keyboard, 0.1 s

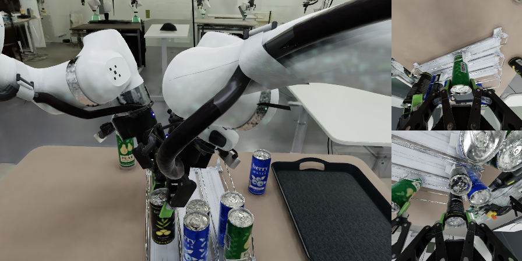R -63 398 428, -34 93 -16, 42 -1 -91, 53. L -76 420 584, 37 93 -7, 19 0 98, 53. Camera 554, 1 47 88, 100 -2 0

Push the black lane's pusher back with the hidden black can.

R> d1 f9 s6 x41 L> x40
